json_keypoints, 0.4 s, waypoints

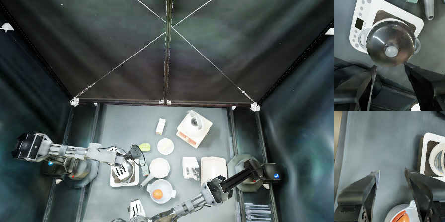R -215 151 124, 20 53 -82, 91 21 35, 38. L -17 219 175, 1 3 -100, -86 -51 -2, 41. Camera -196 5 1225, 43 -1 -90, 2 -100 2
{"right": {"points": [-238.6, 86.8, 222.9, -241.0, 144.9, 114.1, -188.5, 156.8, 134.5]}, "left": {"points": [-18.1, 214.5, 294.8, -43.8, 202.8, 174.2, 8.9, 234.3, 175.5]}}

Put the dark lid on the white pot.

{"right": {"points": [-237.6, 87.3, 222.8, -240.1, 145.1, 113.8, -187.7, 157.2, 134.1]}, "left": {"points": [-19.4, 214.4, 301.1, -45.7, 199.7, 180.9, 7.1, 231.4, 181.3]}}
